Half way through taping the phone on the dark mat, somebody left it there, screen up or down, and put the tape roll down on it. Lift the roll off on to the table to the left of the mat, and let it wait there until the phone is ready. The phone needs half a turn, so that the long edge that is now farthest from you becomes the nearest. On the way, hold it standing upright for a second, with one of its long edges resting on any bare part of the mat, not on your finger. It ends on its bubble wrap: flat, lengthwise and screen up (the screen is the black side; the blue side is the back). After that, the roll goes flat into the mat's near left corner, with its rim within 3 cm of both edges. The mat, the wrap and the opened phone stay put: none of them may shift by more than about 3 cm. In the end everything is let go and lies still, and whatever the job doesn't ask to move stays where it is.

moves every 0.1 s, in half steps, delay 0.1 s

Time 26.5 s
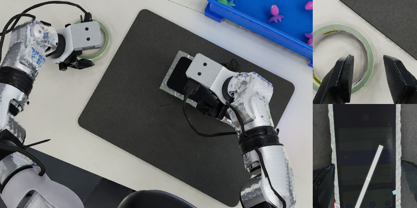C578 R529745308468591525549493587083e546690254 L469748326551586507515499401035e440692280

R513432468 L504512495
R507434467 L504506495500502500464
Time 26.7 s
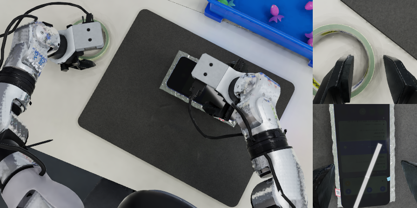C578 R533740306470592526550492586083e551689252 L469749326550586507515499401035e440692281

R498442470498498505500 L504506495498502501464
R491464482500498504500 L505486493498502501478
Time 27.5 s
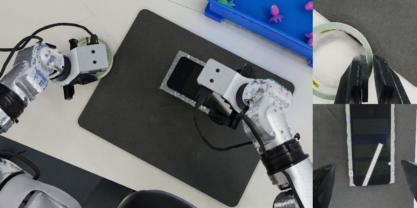C578 R532733302468591525549493587083e556687249 L474744308548587506515498401009e429688272

L570482362
L551502394
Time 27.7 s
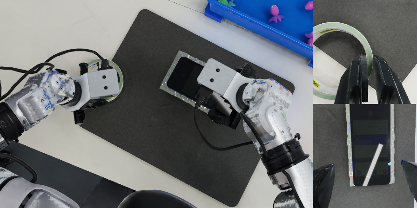C578 R532733302468591525549494587083e556687249 L480743296549587507515499401009e427689267

L533522426
L515532463
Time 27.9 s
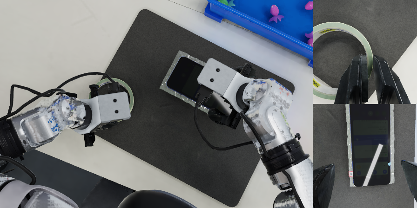C578 R532732302468591525549494587083e556687249 L483744290550586507515500401009e426691265

L503534476
L500520487
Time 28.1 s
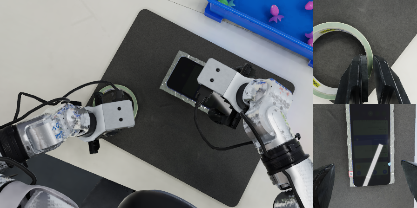C578 R532732302468591525549494587083e556687249 L484746288550586507515500401009e427692264

L500512491
L500506491497500499528
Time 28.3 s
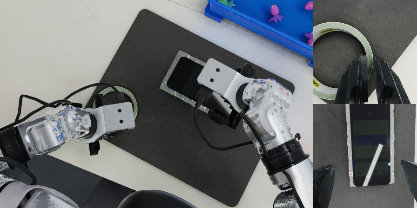C578 R532732302468591525549494587083e556687249 L484747288549587507515500401009e427693264

L500506491497500499528
L502504490497500499521
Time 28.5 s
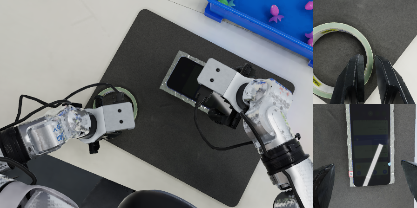C578 R532732302468591525549494587083e556687249 L484747288550587508515500401031e427693264

L500504491497500499505
L501504493
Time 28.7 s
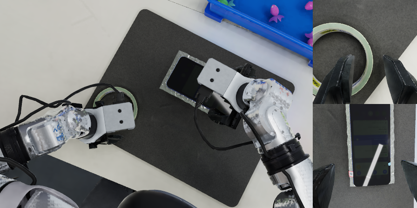C578 R532732302468591525549494587083e556687249 L484747288550587507515500401035e427693264

L502502495
hold
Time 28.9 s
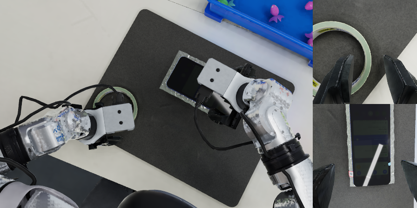C578 R532732302468591525549494587083e556687249 L484748287550587507515499401035e427693264

L499488498
L499476498
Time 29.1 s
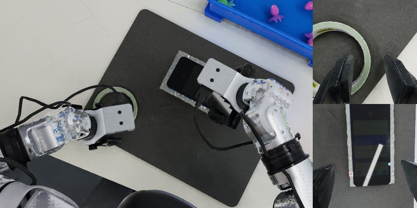C578 R532732302468591525549494587083e556687249 L484747287550586507515499401035e427693264

L490454498
L483440498
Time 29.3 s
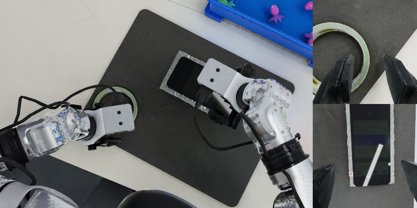C578 R532732302468591525549494587083e556687249 L483745287550587507515500401035e426691263

L479444499
L485452501
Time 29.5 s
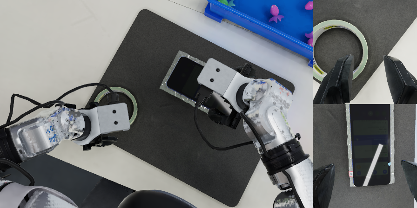C578 R532732302468591525549494587083e556687249 L480740286549587507515499401035e424688263

L493472504
L499484503
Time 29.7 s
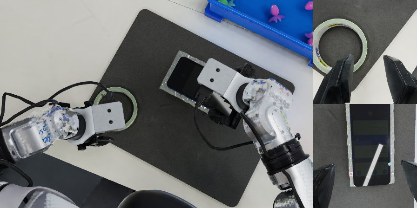C578 R532732302468591525549494587083e556687249 L479737286549587507515499401035e423686262

L502494504
hold
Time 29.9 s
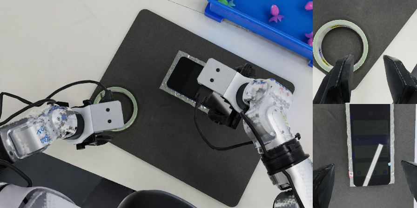C578 R532732302468591525549494587083e556687249 L480737287550586507515500401035e423686262

hold
hold
hold
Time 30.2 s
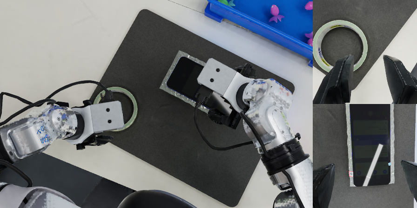C578 R532732302468591525549494587083e556687249 L480737287550586507515499401035e423686262

hold
hold
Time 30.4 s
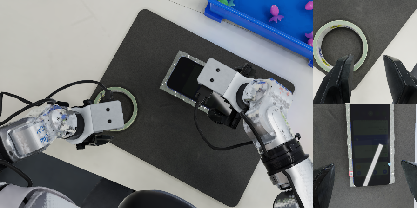C578 R532732302468591525549494587083e556687249 L480736287550586507515499401035e423686262

hold
hold
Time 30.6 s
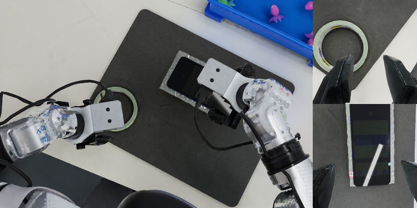C578 R532732302468591525549494587083e556687249 L480736287550586507515499401035e423686262

hold
hold
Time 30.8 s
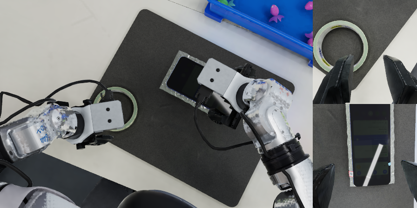C578 R532732302468591525549494587083e556687249 L480736287550586507515499401035e423686262

hold
hold
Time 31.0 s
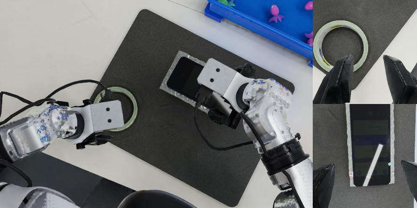C578 R532732302468591525549494587083e556687249 L480736287550586507515499401035e423686262

hold
hold
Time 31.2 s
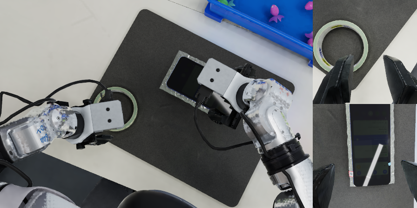C578 R532732302468591525549494587083e556687249 L480736287550586507515499401035e423686262

hold
hold
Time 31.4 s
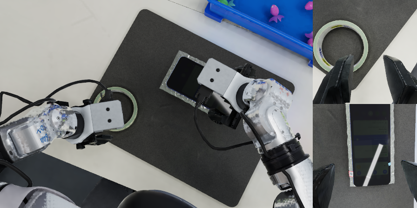C578 R532732302468591525549494587083e556687249 L480736287550586507515499401035e423686262

done
